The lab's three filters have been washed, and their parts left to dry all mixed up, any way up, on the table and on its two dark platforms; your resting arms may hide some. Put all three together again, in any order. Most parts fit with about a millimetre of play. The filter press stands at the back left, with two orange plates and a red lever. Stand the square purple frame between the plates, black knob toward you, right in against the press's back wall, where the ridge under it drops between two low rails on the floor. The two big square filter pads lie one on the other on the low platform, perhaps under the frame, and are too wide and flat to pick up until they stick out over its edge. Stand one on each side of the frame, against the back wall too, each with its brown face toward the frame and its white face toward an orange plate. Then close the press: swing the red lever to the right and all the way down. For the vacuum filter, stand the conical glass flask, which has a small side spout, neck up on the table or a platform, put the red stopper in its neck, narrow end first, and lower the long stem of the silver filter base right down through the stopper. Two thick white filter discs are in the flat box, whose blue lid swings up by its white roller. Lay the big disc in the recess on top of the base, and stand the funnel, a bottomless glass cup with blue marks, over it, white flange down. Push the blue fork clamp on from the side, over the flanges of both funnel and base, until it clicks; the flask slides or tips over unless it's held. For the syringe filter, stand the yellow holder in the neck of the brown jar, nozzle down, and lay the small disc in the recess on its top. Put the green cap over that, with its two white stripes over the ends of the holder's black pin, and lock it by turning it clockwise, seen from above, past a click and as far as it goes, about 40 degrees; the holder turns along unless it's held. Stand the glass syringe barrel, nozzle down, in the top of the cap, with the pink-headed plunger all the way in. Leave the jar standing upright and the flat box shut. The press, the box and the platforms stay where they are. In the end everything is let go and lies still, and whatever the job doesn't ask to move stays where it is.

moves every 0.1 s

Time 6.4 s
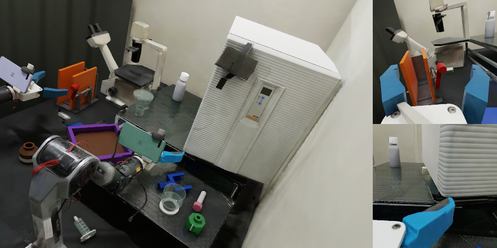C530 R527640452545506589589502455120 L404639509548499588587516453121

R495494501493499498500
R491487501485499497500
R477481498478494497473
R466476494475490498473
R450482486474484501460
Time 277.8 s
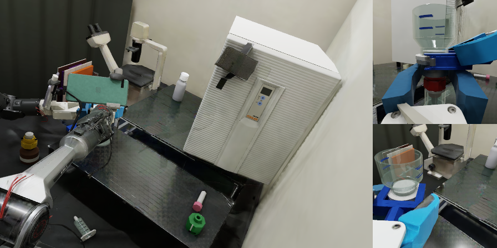C530 R468613448485534593599499517074 L468619453596479518518497402043

R500502501 L502501494503501501490
L502501494503502501490
R501502500 L502501494502502501490
R501502500 L502501494
R501502500 L502501494
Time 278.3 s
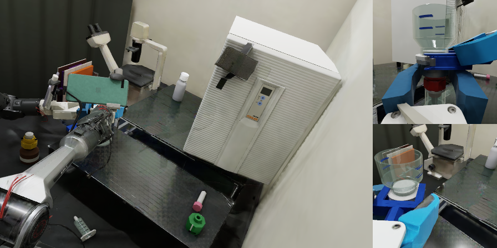C530 R468613448485534593599499516074 L468619453596479518518497402043

L502501494
L502501494
L502500494
L502501494
L502501494
R501501502 L502497486503504499490
R501500505 L503494478503506498490
R501500507500501500490 L504490471504508497490
R502499508 L504486463505511495490
R504498510501502500490 L505483455505513494490
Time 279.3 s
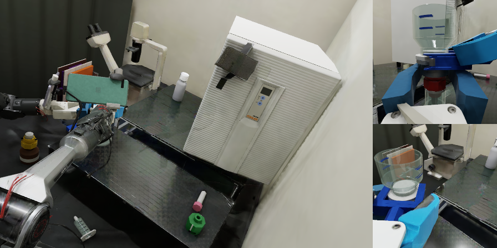C530 R467613448485534593599500516074 L468619453596479518518498402043

R504497512 L506479446506515493490
R505496513501503500490 L507476439507518492490
R506494514502503500490 L508473432508520491490
R506494512502503501490 L508474433508519491490
R507494511502503500490 L508474433508519491490
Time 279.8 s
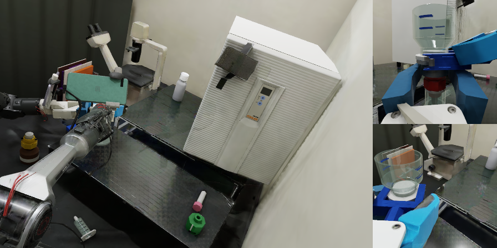C530 R467613449485534593599499516074 L468619453596479518518497402043

R507494510502503501490 L508474432508519491490
R507494510502503501490 L507474432508519491490
R507495510502503501490 L507474433508518491490
R507495510502503501490 L508474433508518491490
R507495510502503501490 L508474433508518491490
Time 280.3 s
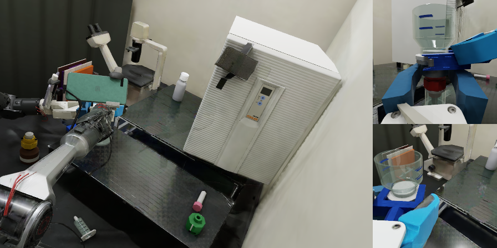C530 R467613449485533593599499516074 L468619453596479518518497402043

R507495510502503501490 L507474432508519491490
R507495509502503501490 L507474433508518491490
R507495509502503501490 L507474433508518491490
R507495509502503501490 L507474433508518492490
R507495509502503501490 L507474433508518492490
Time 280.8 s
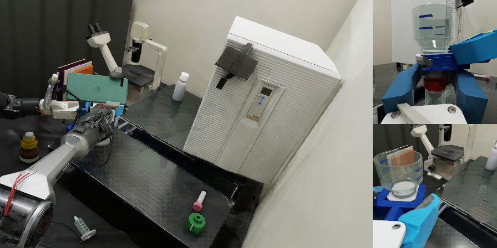C530 R467613449485533593599499517074 L468619453596479518517497402043

R507495509502503501490 L507474433508518491490
R500500500500500500490 L500500500500500500490
hold
R501503501 L502497491
R501503501 L502497491
R501503502 L503497485502504499490
R501503502501500501490 L504497479502506499490
R501503503 L505496473502507498490
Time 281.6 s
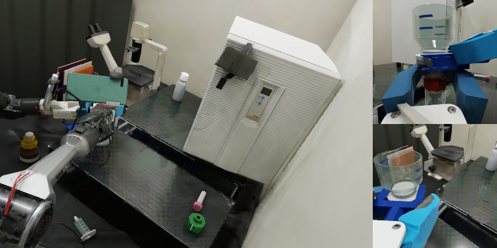C530 R467613450484533593599499517074 L468619453596479518518497402043

R501504503502501501490 L507496468503509498490
R502504503 L508495461503511498490
R502504503502501501490 L509495455503512498490
R501504503 L510494450503514497490
R502504503 L511494444504515497490
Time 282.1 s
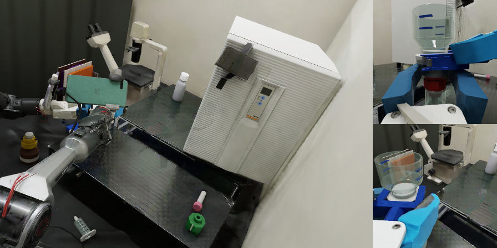C530 R467613450484529594599499517074 L468619453596479518518497402043

R502504503 L512493439504517497490
R501504503 L513493434504518496490
R501504503 L512493435504518496490
R501504503 L512493435504518496490
R501504505 L512493436504518496490
R501504507 L512493436505517496490
R500504508 L512493436505517496490
R500504509 L512493436505518497490
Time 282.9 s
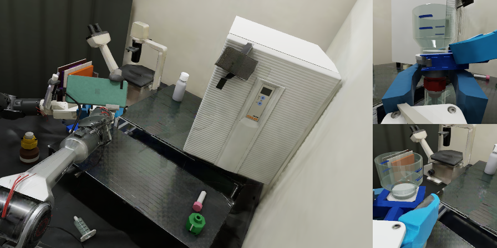C530 R467613450485529595599499516074 L468619453596479518517497402043

R500502508 L511493436505518497490
R500501507 L511493436505517497490
R500501507 L512493436505517497490
R500501507 L512493436505517497490
R500501503 L510494443505516497490
R500501499 L509494450505514497490
R500502499 L507494458504511498490
R500505501 L506495465504509498490
R500505501 L506495465504510498490
R500505501 L505496471503508499490
R500505501 L504496476503507499490
R500505501 L504496479503506499490
R500505501 L504496481503505499490
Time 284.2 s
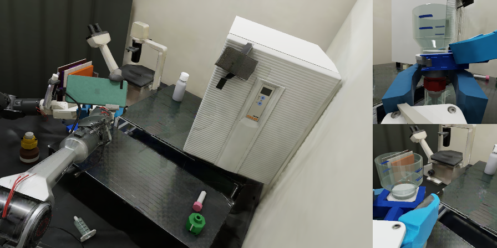C530 R467613450485529595599499516074 L468619453596479518517496402043

R500505501 L503497483503504499490
R501505501 L503497486502504499490
R501505501 L502497488502503499490
R500505501 L502497491502502499490
R500505501 L501497493
R500505501 L501497492
R500505501 L502497492
R500505501 L502497492
R500505501 L501497492502502500490
R501505501 L501497492
R500505501 L502497492
R500505501 L502497492502502499490
R500505501 L502497492502502499490
R500505501 L502497492502502499490
R500505501 L502497492502502499490
R500505500500500501490 L501497492502502499490
R500505498502500501490 L501497491502502499490
R500505496503500502490 L502497491
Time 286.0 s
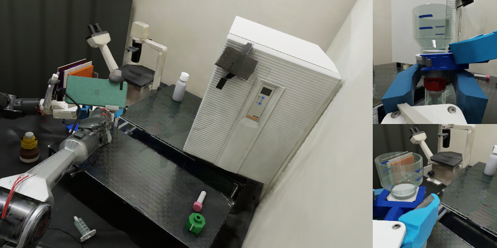C530 R467613450485527595599499516074 L468619453596479518517498402043

R499504495503499502490 L502497490
R498504495503499502490 L501497490
R498503495504499502490 L501497491
R498503496503499501490 L501497492
R497502497 L500497492498502499490
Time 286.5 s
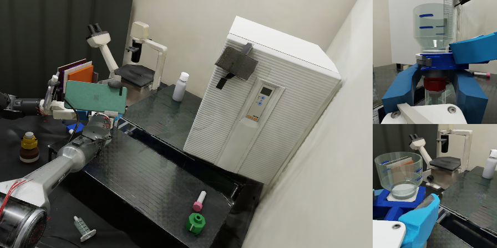C530 R467613449485521597599500515074 L468620453596479517517501402043

R497502497 L500497493497502498490
R497502497 L500497493497502498490
R497502497 L500497493497502498490
R498502498 L500497493497502498490
R499502498 L500497494497502498490
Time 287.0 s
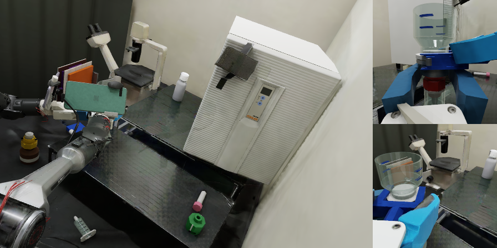C530 R468613448486521597599500515074 L468620452596479517517501401043

R499502499 L500497494497502498490
R498502499 L500497495497502498490
R498502500 L499497495498502498490
R498502500 L499497495498502498490
R499502500 L499497495497502498490
R499502500 L500497495497502498490
R499502500 L499497495497502498490
R499502500 L499497495498502498490
R499502500 L499497495497502498490
L499497495497502498490
L499497495497502498490
L500497495497502498490
L500497495497502498490
L499497495498502498490
L499497495497502498490
L499497495497502499490
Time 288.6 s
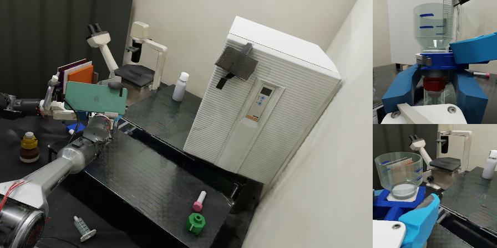C530 R468613448485521597599500515074 L468620452596479516517501401043

L500497495497502499514
L500497496497502498512
L500497496498502498510
L499490501503500498500
L499490501504499498500
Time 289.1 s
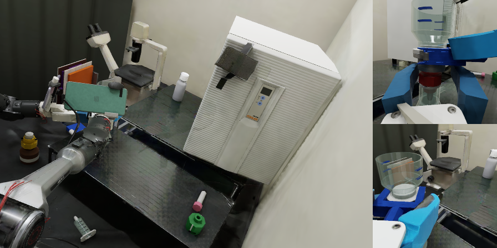C530 R468613448485521597599500515074 L469622450597481516515495401055

L499491501504499498500
L499492500505499499500
L500492500506500499500
L500493500504500499500
L500492500503500499500
L500492500
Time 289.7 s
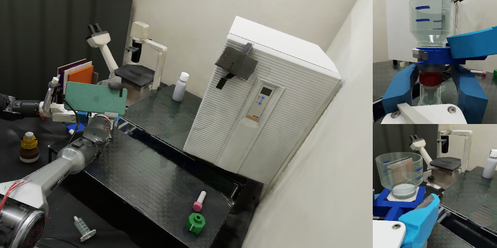C530 R468613448485521597599500515074 L469622450597481515515498401055

L500492500
L500493500
L500493500
L500493500
L500494500
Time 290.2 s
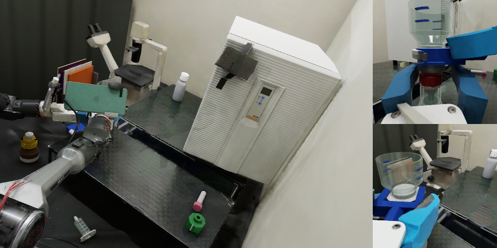C530 R468613448485521597599500515074 L469622450597482515515500401055

L499494500
L499496500
L499496500
L499496500
L500497499
L500497500
L499497499
L499498499
L500499500
hold
L499499502
L499499504500499499500
L499499506
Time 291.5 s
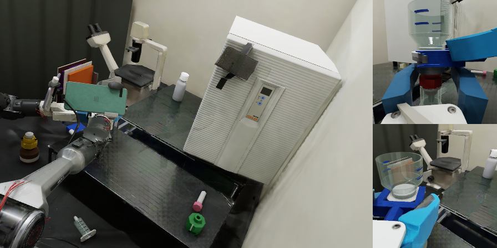C530 R468613448485521597599500515074 L469621450597481515515500401055

L499499508499498500500
L500500511
L500503513498497500500
L499503512498497500500
L499503512498497500500
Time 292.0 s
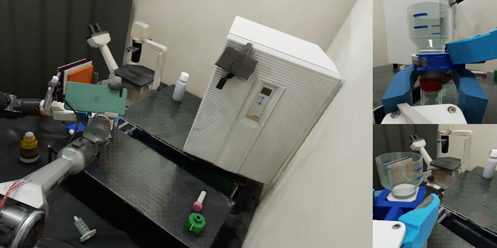C530 R468613448485521597599500515074 L469620450597480514515502401055

L499503512497497500500
L499503512497497500500
L499504512497497500500
L499503511497497500500
L499503511497498500500
L499503510497498501500
L498503508498498501500
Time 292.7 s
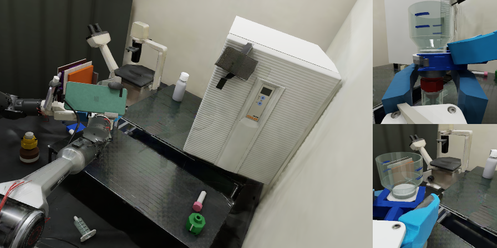C530 R468613448485521597599500515074 L469620451597480515515501401055

L498503506
L499503505
L499502504
L499502503
L499502502
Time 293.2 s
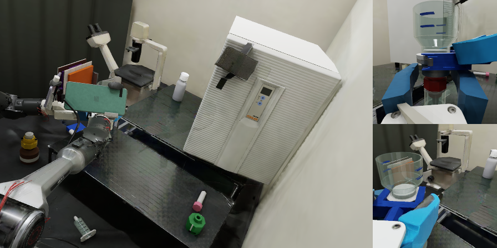C530 R468613448485521597599500515074 L469620453597480516516500401055

hold
L500502499
L501502498
L501502498
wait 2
R500499500 L500503499
R500498500 L501505499
R500497500 L501505499
R500497500 L500504499
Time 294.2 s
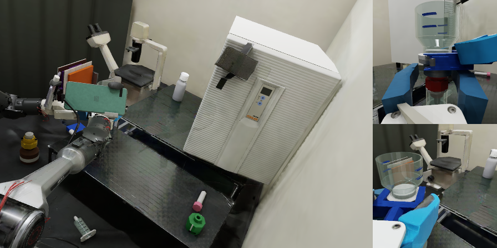C530 R468613448485521597599500515074 L469620453597480517517501401055

R500498500 L501504498
R500498500 L501505498
R500497500 L501505498
R500498500 L501505498
R500498500 L501504498499501500484
R500498500 L501504498499501500484
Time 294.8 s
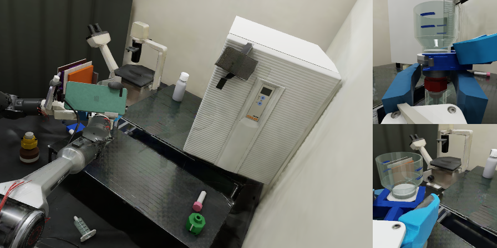C530 R468613448485521597599500515074 L469620452597480516517501401045

R500498500 L500504499499500500492
L500504500
L500503501
L499503502
L499503502499500501460
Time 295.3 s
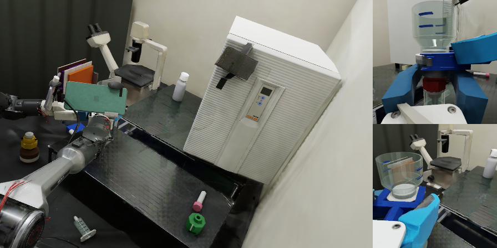C530 R467613448485521597599500515074 L469620452597479516517501401042

L500503501
L500503500
L500503500
L500502500
L500502500
L500502500
L500502500
hold
hold
L500502500
L500502500
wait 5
L502501494501502500490
L503500487501503499490
R500499501 L504499480501505499490
R499499502 L505498475502507499490
R499499503500499500490 L506497469502508498490
R498500504 L507496463503510498490
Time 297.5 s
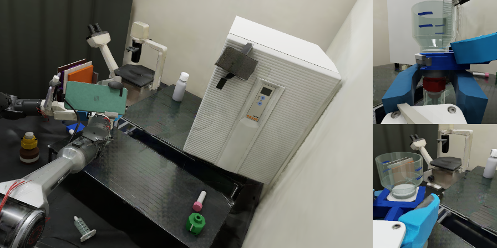C530 R467613448485521596599501516074 L469620452597479516516500401042

R498500505 L508496457503511497490
R498500505499499501490 L509495453504513497490
R498500505 L509495454504512497490
R498500505 L509495458504511498490
R498500506 L509495458504511498490
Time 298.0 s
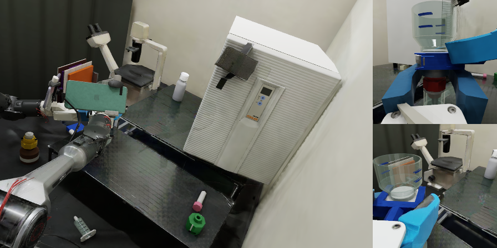C530 R467613449484522596599500517074 L469620451596479515515498401042

R498500507499499501490 L509495457505511498490
R498500506 L509495457505511498490
R498499505 L509495457506511498490
R498499505 L509495457507511498490
R498500505 L509495456507511498490
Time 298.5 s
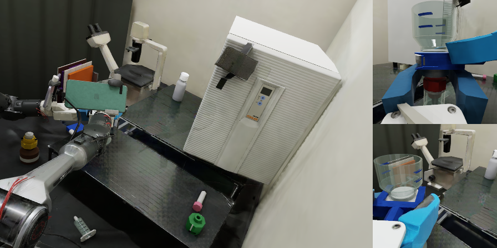C530 R467613449484522596599499517074 L469620451596478515515497401042

R498499505 L509495456507511498490
R498499505 L509495456507511498490
R500499502 L508496465506509499490
R501499500 L506497474506506499490
L505498481505504500490
L504499486505503500490
L503499490504502500490
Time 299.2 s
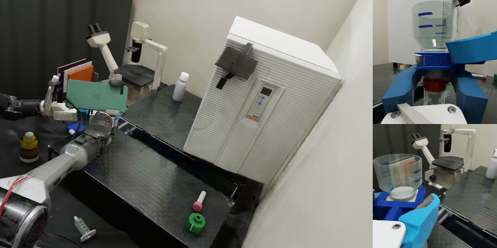C530 R467613449483522596598500518074 L469620451596478515515497401042

L503499491504502500490
L502500494504501501490
L502500497504500501490
L501501499503500501490
L501501502503499501490
L501501504503498501490
L501502504503498502490
L501502503503498502490
L501502503503499501490
L502502502503499501490
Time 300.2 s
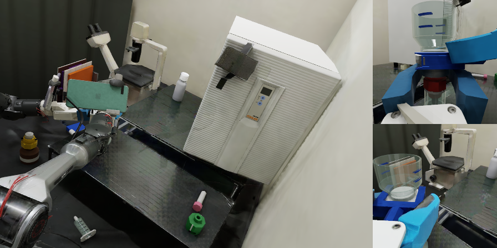C530 R467613450483522596598501518074 L469620452596479516516498401042

L502501502503499501490
L502501502503499501490
L501501502503499501490
L501502502503499501490
L501501502
L501501501
hold
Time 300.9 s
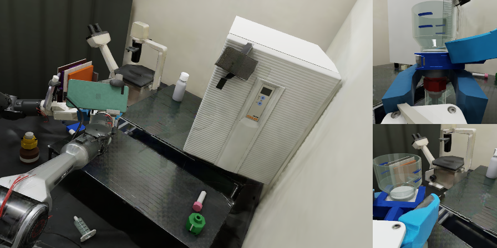C530 R467613450483523596598501518074 L469620452596479516516499401042

hold
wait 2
R500499499 L501500500
R500498498 L501499499
R500498498
R500498498
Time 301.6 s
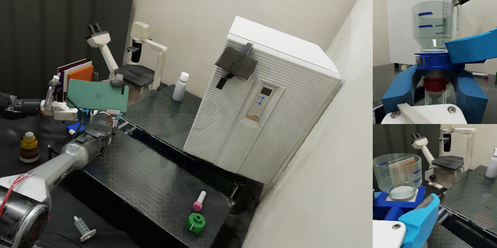C530 R467613450483523596598501517074 L469620452597479516516500401042

R500498499501501500514 L500499500500500500519
R500498499501501500513 L499499500500500500519
R499498499501500499511 L499499500500500500515
R497499498 L498490496
R496499498 L498486494500502496500
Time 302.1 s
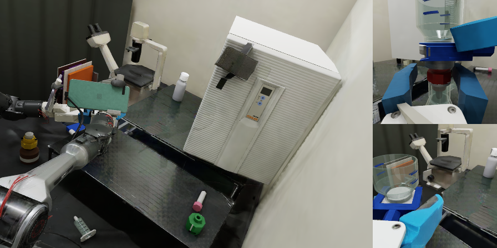C530 R468613450484523596599501516086 L470624453597483518518501402059

R496499498 L498487494500502496500
R498498498 L498488495500501496500
R498498499 L498490496
R499498499 L498493498
R499490496 L493502499
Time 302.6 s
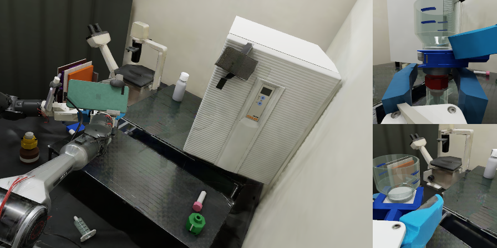C530 R468613449484522596599501516086 L469621452597480516516500401059

R500482493 L487510499
R507471484499501502500 L475519501499498501500
R515462476498503503500 L465525505498496503500
R530475464492508507495 L453524517495490505500
R542493456487513510495 L446523527491486507500
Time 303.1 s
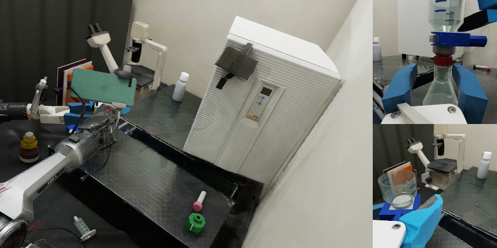C530 R474602440488525596599506511083 L456628455596484523523496403059

R552516455482519512493 L447522541488482507500
R556528458479522512495 L451526552485479507500
R560535464478525511494 L457530560484478505500
R563537468479526510500 L460531565483477503500
R566537471480527508500 L461531567483478501500
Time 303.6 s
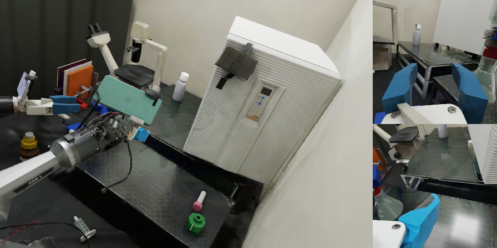C530 R496613425510550586595519477074 L436636476586495551550481415059

R569539471480528508500 L463532567483478500500
R570536469481528507500 L462533567483478499500
R570534466482529506500 L461532567484478498500
R567531460483530506500 L457532564485478497500
R566528454484532506500 L455533562485478496500
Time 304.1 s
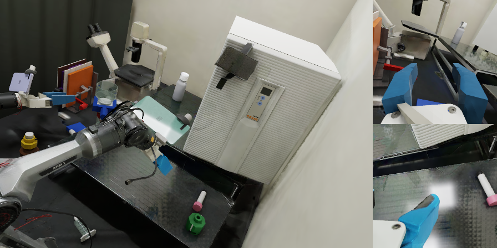C530 R522628412533572561577517439074 L420646501566505575571464440059

R561525446485534506500 L452533557485479496500
R557522440485535506500 L451532553486480496500
R551519434486536506500 L457528543488483496500
R547516430487537505500 L464524534490486496500
R541512434489534504500 L472520524491489497500
